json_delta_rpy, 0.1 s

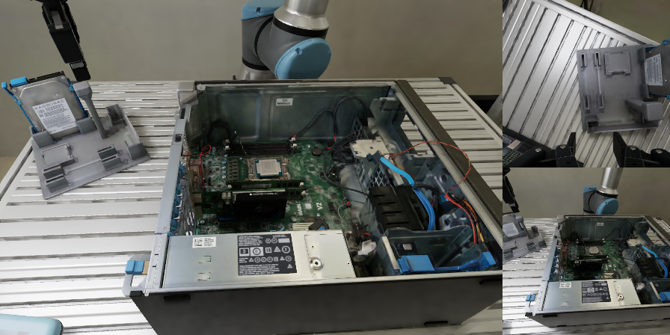R 273 -342 229, 0 0 -100, -92 -39 0, 45. Camera 764 -92 485, -69 6 -72, 7 100 1

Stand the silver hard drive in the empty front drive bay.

{"arm": {"position": {"x": -15.5, "y": -22.6, "z": -4.2}, "rotation": {"roll": 0.0, "pitch": 0.0, "yaw": 0.8}, "grip": 0.52}}
